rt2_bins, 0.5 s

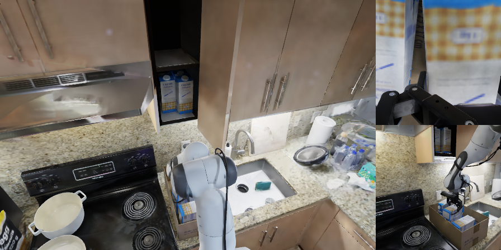R 581 -2 134, 1 -1 -100, 97 26 1, 86. Camera -253 157 1198, 81 -15 -57, -18 -98 -1

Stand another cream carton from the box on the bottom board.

0 128 128 125 130 128 128 0
